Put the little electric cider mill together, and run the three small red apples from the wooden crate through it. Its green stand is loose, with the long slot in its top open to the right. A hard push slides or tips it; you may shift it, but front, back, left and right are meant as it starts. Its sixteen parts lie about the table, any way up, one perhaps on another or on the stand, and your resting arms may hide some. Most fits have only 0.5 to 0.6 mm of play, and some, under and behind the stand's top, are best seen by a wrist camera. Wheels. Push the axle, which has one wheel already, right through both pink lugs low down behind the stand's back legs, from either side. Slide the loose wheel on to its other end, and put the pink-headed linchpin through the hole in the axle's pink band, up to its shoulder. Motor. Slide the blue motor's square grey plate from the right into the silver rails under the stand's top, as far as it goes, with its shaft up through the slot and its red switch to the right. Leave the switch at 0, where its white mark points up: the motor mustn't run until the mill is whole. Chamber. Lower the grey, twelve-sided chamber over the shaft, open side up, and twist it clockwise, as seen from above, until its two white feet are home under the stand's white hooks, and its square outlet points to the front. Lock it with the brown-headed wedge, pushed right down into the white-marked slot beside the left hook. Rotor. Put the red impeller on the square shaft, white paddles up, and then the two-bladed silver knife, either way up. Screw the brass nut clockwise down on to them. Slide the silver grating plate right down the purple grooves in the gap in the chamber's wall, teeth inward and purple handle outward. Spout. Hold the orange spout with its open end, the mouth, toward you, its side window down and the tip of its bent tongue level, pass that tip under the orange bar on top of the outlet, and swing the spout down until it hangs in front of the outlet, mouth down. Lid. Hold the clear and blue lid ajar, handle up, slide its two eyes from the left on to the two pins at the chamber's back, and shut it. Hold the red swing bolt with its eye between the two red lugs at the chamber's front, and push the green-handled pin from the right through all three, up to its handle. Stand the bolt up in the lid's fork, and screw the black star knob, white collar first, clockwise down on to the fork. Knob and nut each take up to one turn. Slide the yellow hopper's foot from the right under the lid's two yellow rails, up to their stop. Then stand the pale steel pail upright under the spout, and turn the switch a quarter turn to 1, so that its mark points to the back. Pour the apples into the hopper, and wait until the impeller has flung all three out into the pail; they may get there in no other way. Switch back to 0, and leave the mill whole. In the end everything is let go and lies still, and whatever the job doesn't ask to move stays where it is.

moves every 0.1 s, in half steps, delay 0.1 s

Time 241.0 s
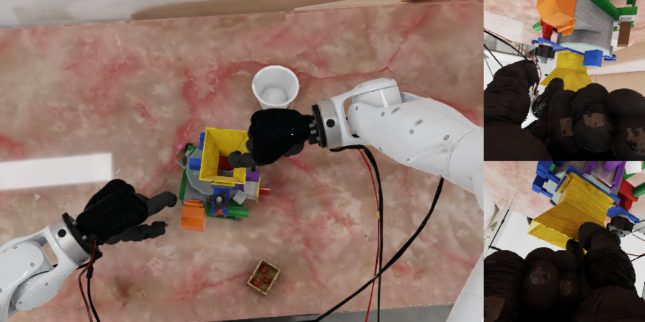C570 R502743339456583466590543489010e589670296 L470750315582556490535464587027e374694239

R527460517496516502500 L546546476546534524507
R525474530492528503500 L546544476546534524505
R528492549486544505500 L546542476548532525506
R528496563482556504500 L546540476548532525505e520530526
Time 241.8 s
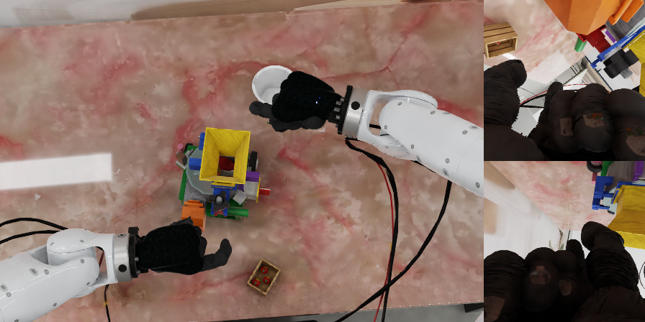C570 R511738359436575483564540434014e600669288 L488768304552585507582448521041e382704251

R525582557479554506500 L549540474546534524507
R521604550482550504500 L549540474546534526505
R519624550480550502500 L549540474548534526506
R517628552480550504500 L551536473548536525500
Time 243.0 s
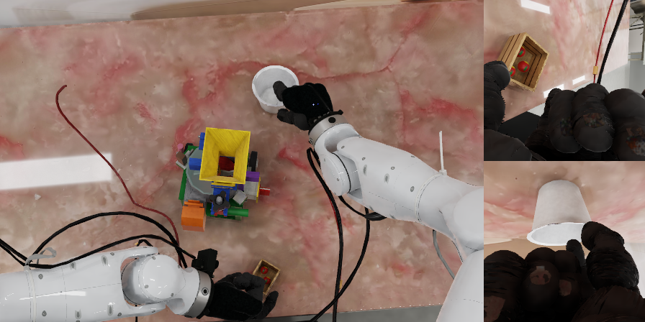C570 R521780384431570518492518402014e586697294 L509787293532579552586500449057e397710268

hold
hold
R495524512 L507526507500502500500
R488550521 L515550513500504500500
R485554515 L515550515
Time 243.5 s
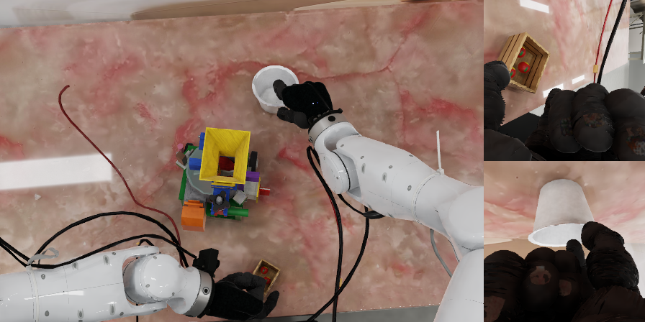C570 R520782386431570519492519402014e584699294 L510790294532579552585500448057e398712268

R485542507 L509538511
R488520503500498500493 L504522502500500500492
R488506501500498500493 L498516496500500500492
R490500499 L497510494500500500493
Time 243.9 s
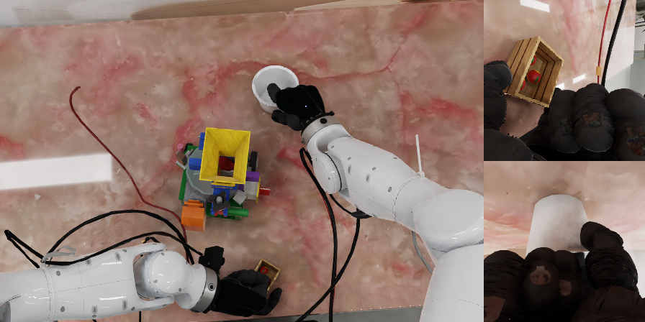C570 R518789388431570518493518402011e578704295 L512796295533579552585500447053e403715269

R490500499 L496508496
R494500499500500500493 L498506498500500500484
R496500500500500500493 L498504500500500500485
L500502500500500500493
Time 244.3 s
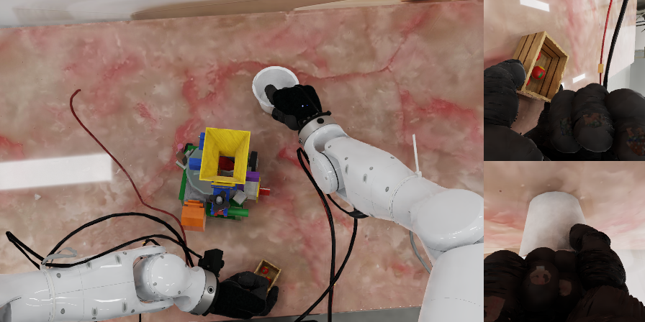C570 R517789388431570518493518402000e577704295 L511797294533579552585499447042e402715269

L500502500500500500493
L500502500500500500493
R500476500 L500478500
R500452500 L500454500
R502440504 L502444502
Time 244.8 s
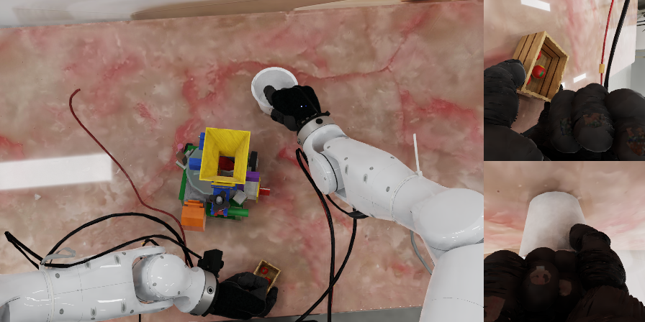C570 R516787387431570517493518402000e578703295 L511795294532579551585500447042e402714269

R505446507 L502448504
R504468504 L502470502
R504486504 L502486504
R504496502 L502494502
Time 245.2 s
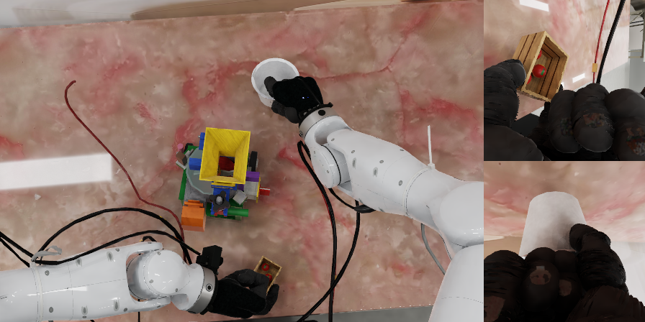C570 R516779387431570517493518402000e583698296 L511788294533579552585500447042e399711269

R504498502 L502494502
R504498502 L502496502
R502498502 L500496502
R502498500
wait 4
R519474488 L482498478
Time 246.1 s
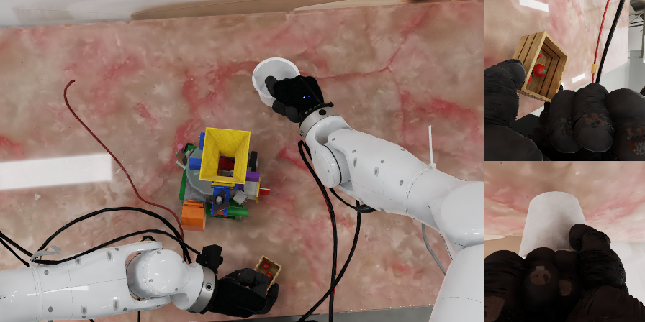C570 R516779387431570518493518402000e584697295 L511788294533579552585500447042e398711268

R538450477 L464498457
R561424465500496500500 L462490454
R570412454 L469480461498498500490
R558420441500494500500 L484444480498496500490
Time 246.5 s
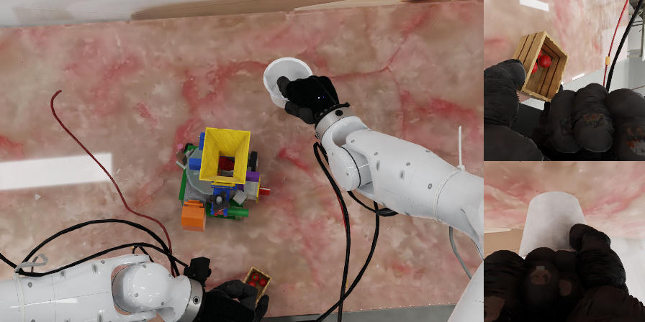C570 R524769382431570516495518402000e594690291 L505786288533579552585499447042e393708265

R541438429502490500500 L492416495498494500490
R515464405500486502500e567482432 L503380510500494498490
R500482388498486502500e561494429 L501364512500492498490
R488496370498484502500 L503356514500492498490
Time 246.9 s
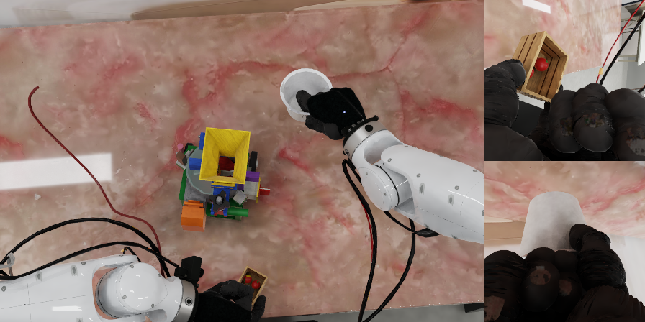C570 R530758366430570511504519402000e609682279 L504768287530581551587498451042e387702262

R483502362498482502500 L501358514500492498490
R481504358498482502500 L502374522498484498490
R481500360498482502500 L501392530496478498490
R481500360498482502500 L502418546492462495490e502506500
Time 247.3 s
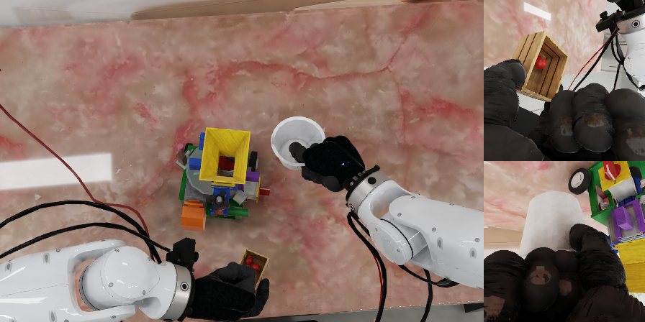C570 R526758339429570502517519403000e617681266 L504743290526583550592495461042e383694261

R483502362498484502500 L500434562488448495490e511522507
R480504364496484502500 L504460563481444492490
R480506364496484502500e518502433 L506474565481442492490
R472518387496486502500e507512469 L504488569480438494490
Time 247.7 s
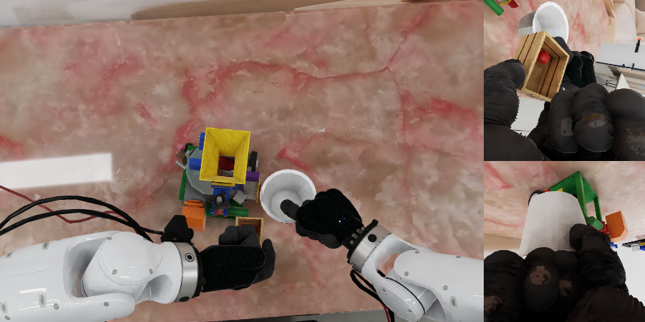C570 R522758313429570493529520407000e622680256 L503731302510587547599490498042e386697263

R465534404494490501500 L504494569480438494490
R444556429496490502500 L506498567479440492490
R425574441496490502500 L508500567479440492490
R412594456498490500500 L506500569478438494490
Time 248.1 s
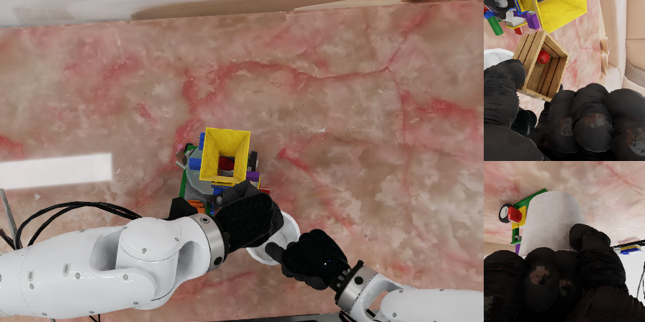C570 R514765298429570488535520408000e619686258 L503730316495594535589489543042e397703272

R401600459496490502500 L506500569478438494490
R410586472496492502500 L508500569478438494490e587526540
R421568483e435582532 L508498571478440494490e589518538
R433542510e448560519 L507500555483452492490
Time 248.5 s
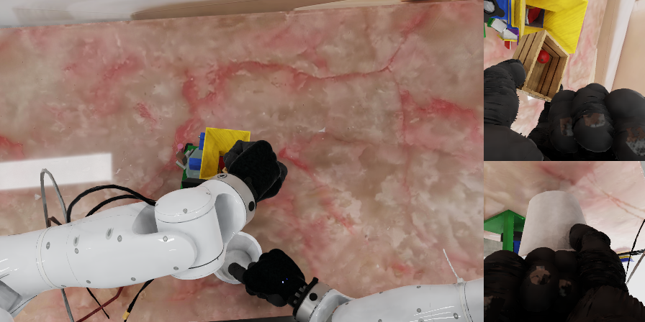C570 R498782293430570485538518409000e606702275 L503730330487598516561495579042e411707280

R439526529 L504500543488464495490
R443512547 L504500522494482497490
R445508551 L503500508498494500490
R451504548 Le497484508
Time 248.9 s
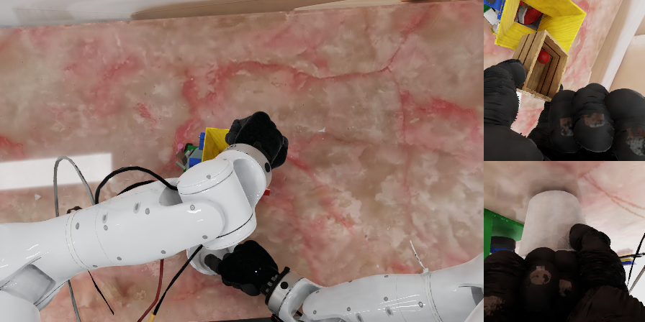C570 R487787299430570484539517409000e597709279 L504730336488599506543500590042e421708284

R458500544 Le493480507
R474506526 L498500504
R487510513
R494510501
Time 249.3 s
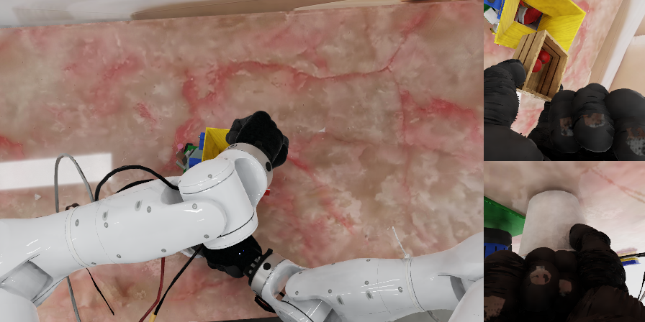C570 R481788307430570484539518410000e592711282 L504730336488599506543500590042e420706285

R494504497
R497502494
R499502494
R498502496
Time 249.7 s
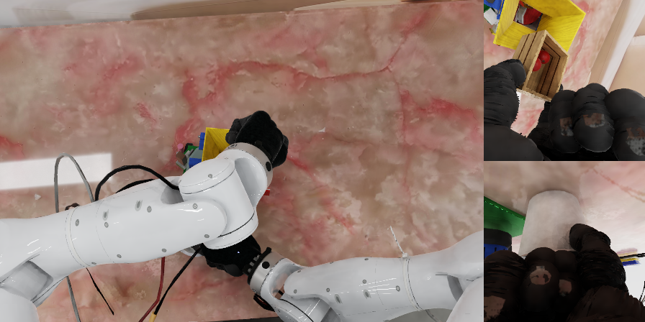C570 R481789307430570484539518410000e591712283 L504730337488599506543500590042e420706285

R498502496
R498502496
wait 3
R500500500500500500514
R500500500500500500507
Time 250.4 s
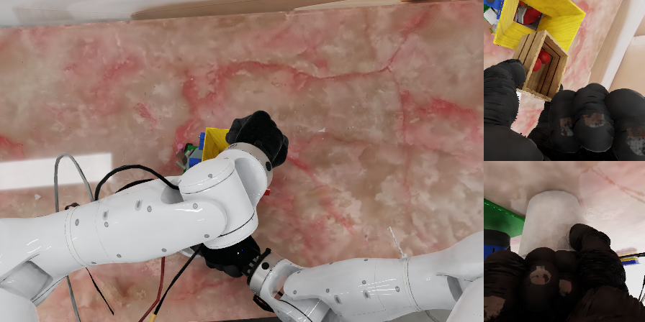C570 R481789307430569484539518410001e591712283 L504730337488599506543500590042e420706285

hold
hold
hold
hold
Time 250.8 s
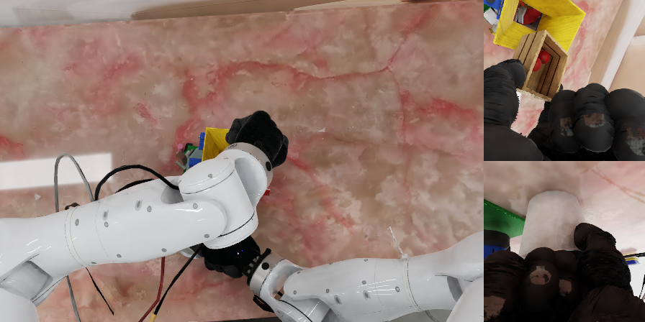C570 R480789307430569484539518410005e591712283 L504730337488599506543500590042e420706285

hold
R506502503502500500512
R512502505502500500512
R508494503500500500511
R506488501500500500507
R493466491
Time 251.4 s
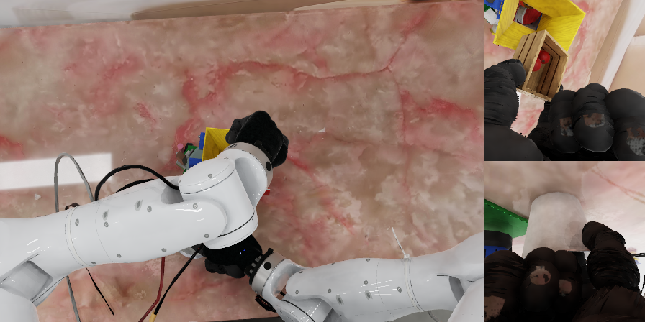C570 R481789307430569484539518410016e592711282 L504730337488599506543500590042e420706285

R487452485
R499454484500502504500
R519466486497504506500
R560472485495510512505
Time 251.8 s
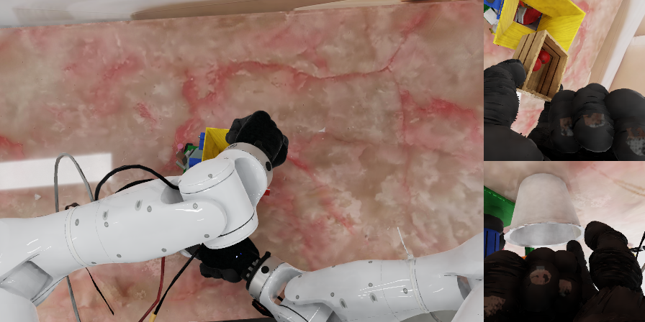C570 R480781304429568483538518410018e595709281 L504730337488599506543500590041e420706285

R586472480492514519505
R606482488488518523500
R609486498488520525500
R610492528485526531500e557478429
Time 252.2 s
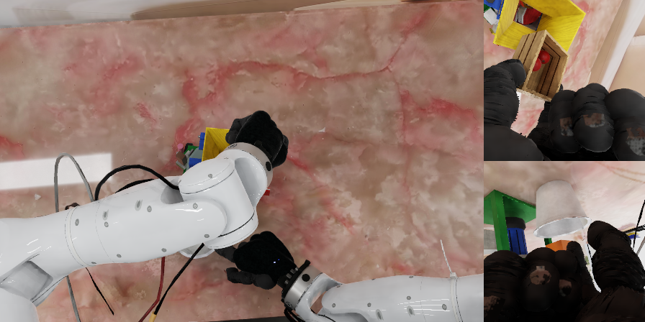C570 R495775301418555487527518406022e606704272 L504730337488599506543500590041e420706285

R610500550483528535500e540486441
R602510570485528535500
R591516577487528533500
R565528584489524529500
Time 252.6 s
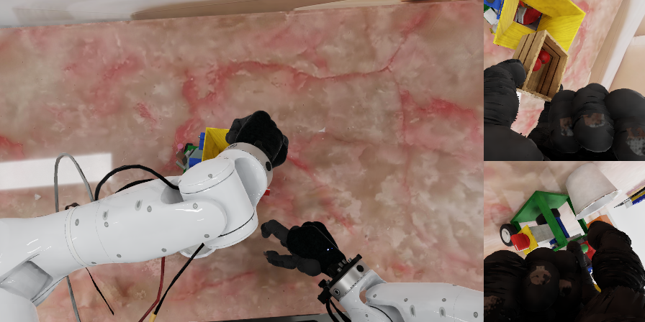C570 R515775311405531498506511401022e613703263 L504730337488599506543500590041e420706285

R540540588490520525500
R516546590492514523500
R504550593494512520500
R497540572495510514500
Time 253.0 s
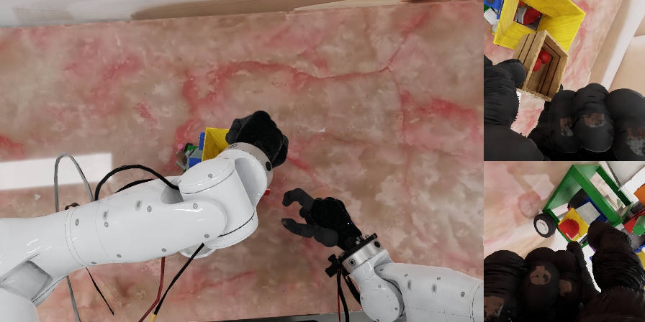C570 R523782329401513509491502400022e607709266 L504730337488599506543500590041e420706285

R496528548497508510500e465538505
R498516520e484522497
R501508506
hold
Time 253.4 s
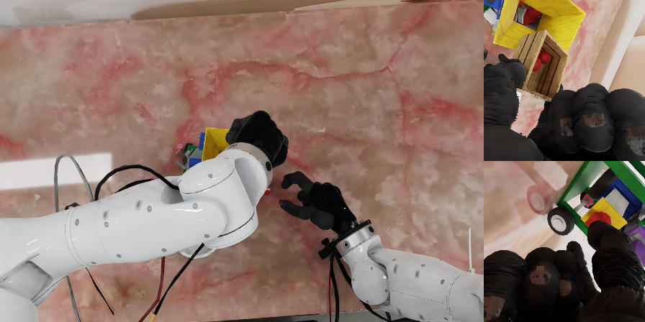C570 R523787337401507514486500401022e601716269 L504730337488599506543500590041e420706285

hold
hold
R474500504
R449500507
R447498507
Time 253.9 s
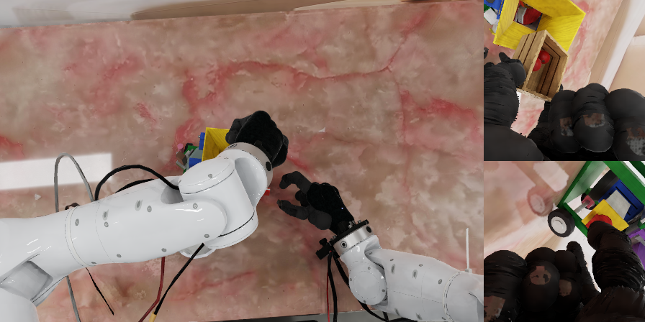C570 R520788338401507514486500401022e600717269 L504730337488599506543500590041e420706285

R461496506
R479494506500498500493
R488490505500498500493
R493490505500500500494
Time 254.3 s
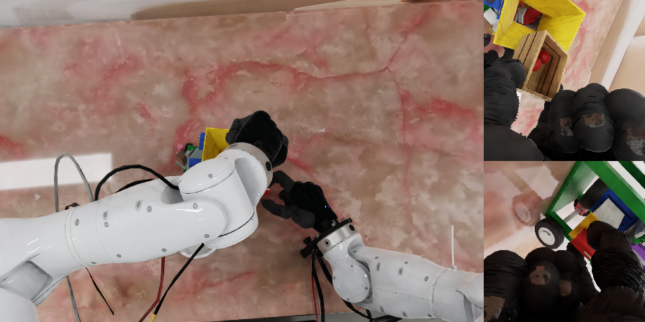C570 R513787338401507513487499401019e597719271 L504730337488599506543500590041e420706285

R496490504
R500494504502500498486
R502496504502500498487
hold
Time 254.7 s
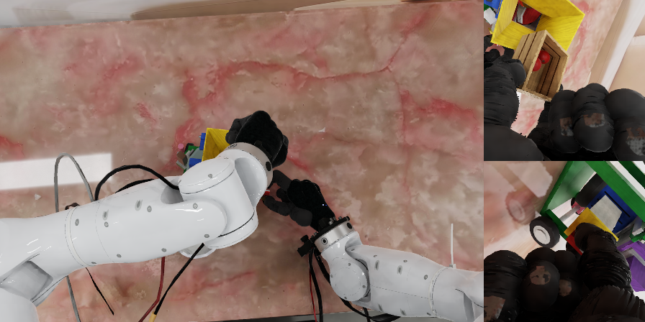C570 R512786339401507513487499401006e597718271 L504730337488599506543500590041e420706285

hold
hold
R502498502478500504497
R502498504453500506497
R502496504447500507497
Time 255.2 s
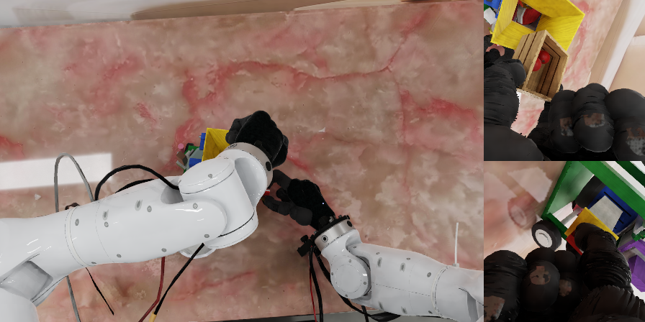C570 R512787339401506512487487402006e599716271 L504730337488599506543500590041e420706285

R504496504447500507497
R504496504447500507497
R503496506447500505497e518478496
R503496506447500505497e514484497
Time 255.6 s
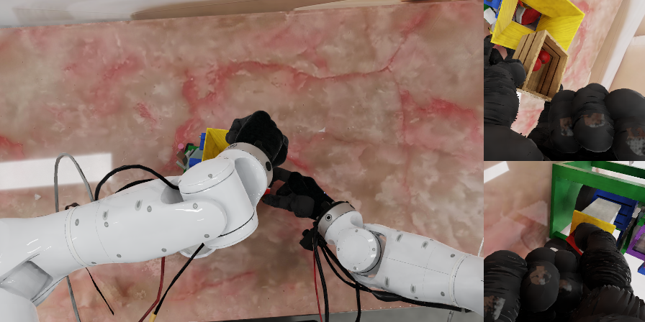C570 R512787339401506510489449415006e604709272 L504730337488599506543500590041e420706285

R503496506447500507497
R503498506447500507497
R503498508447500507497
R501500508447500507497
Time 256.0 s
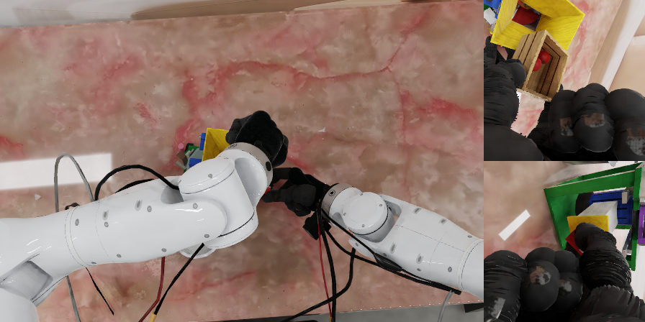C570 R512787339400504507493419442006e605706273 L504730337488599506543500590041e420706285

R501500510447500507497
R501502510447502505497
R501502510449502505497
R501502508449500507497
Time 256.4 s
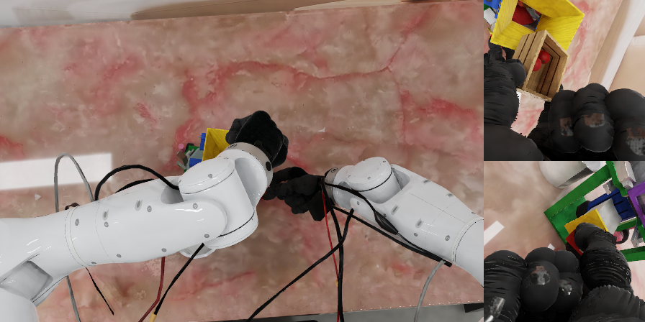C570 R512787339400501507498403478006e601706278 L504730337488599506543500590041e420706285

R501504508447500507497
R501504510470502503497
R501504510492502499497e488510503
R502502504e498510496
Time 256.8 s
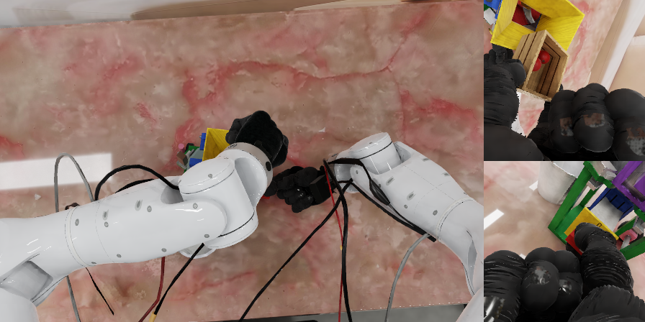C570 R512787339400499507501400506006e595707283 L504730337488599506543500590041e420706285

hold
hold
L498498498492500481490
L498496498484500460490
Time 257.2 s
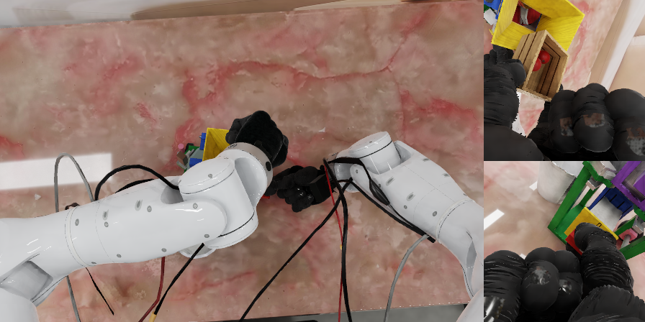C570 R512788340400499507501400506006e595708283 L505730336490599504543500590041e419706284

L490494503478498452490
L486498505477500450490
L481500506477498450490
L479504508477496450490
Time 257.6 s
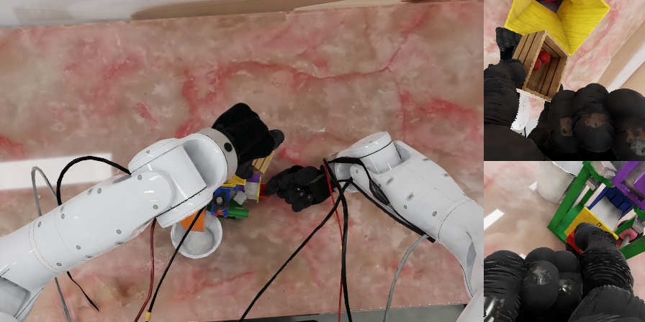C570 R512788340400499507501400506006e595708283 L504729336523597489544499590041e410712277

L479508510477498450490
L477512512477498450490
L475516512474496451490
L475518512474498451490
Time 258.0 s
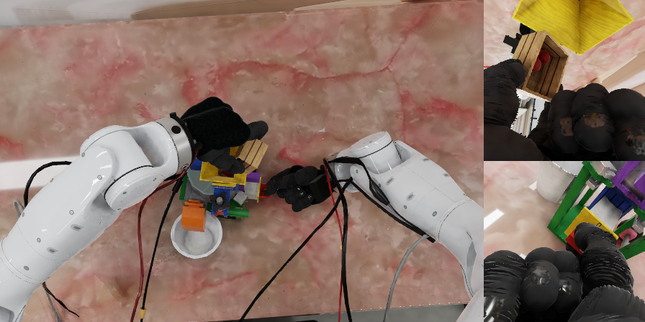C570 R512788340400499507501400506006e595708283 L501729338556579474544498590041e404719266

L475516512475498449490
L475516512475496449490
L475514512474498451490
L477512510474498451490
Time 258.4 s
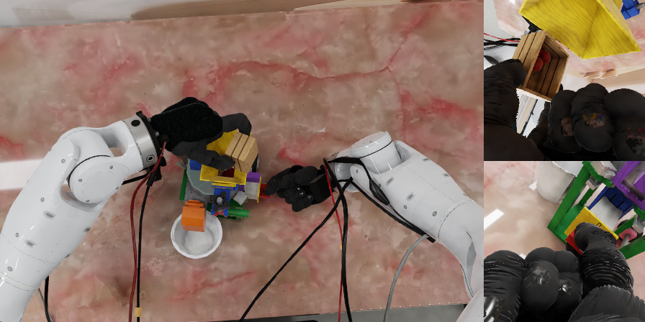C570 R512788340400499507501400506006e595708283 L497731339579548463543498590041e403725258

L481508510478498456490
L483512508480498460490
L491508505488498477490
L498508502497498494490
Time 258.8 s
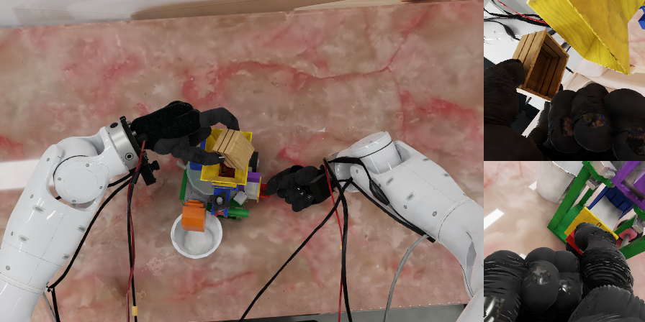C570 R512788340400499507501400506006e595708283 L494732341589517459542499591041e406729255

hold
hold
hold
L502498500500502500504
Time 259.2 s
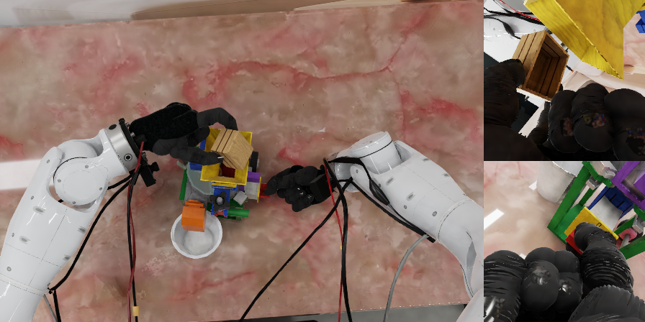C570 R512788340400499507501400506006e595708283 L493733341590516459541499591041e406730254

hold
hold
hold
hold
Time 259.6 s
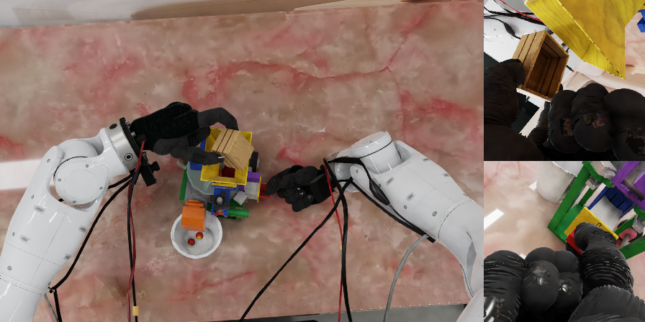C570 R512788340400499507501400506006e595708283 L494732341590516459542499591041e407730255

hold
hold
hold
L506498497510500521500
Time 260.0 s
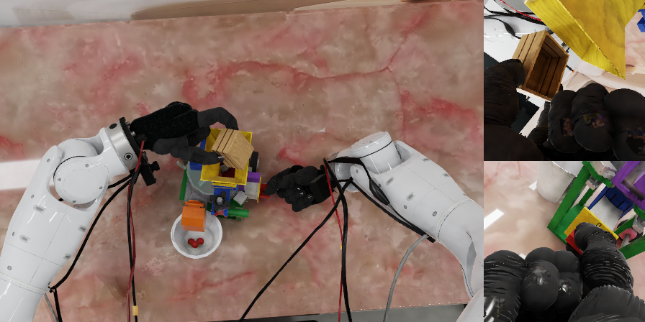C570 R512788340400499507501400506006e595708283 L494732341590516459542499591041e406729255

L515498493520500544500
L521488488529500557500
L523486486531502559500
L526482484531504561500
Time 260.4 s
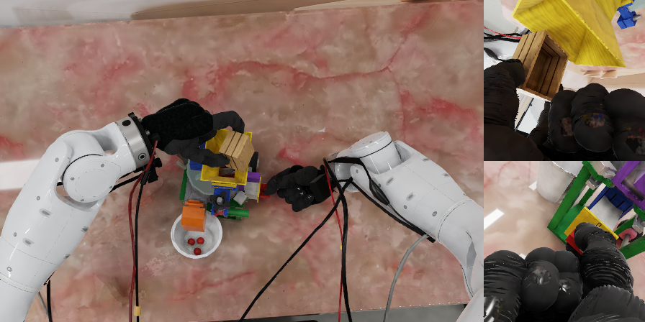C570 R512788340400499507501400506006e595708283 L496733340580548464541500591041e404726258

L525480486530502563500
L525478486533502561500
L528480484533504561500
L525486486531504561500
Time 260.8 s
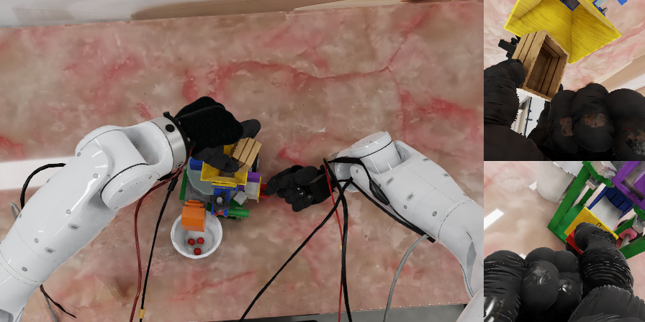C570 R512788340400499507501400506006e595708283 L499731339549585478541500591041e405718268

L525486488531504561500
L523492488529504561500
L523496488529504559500
L518498484526512545500
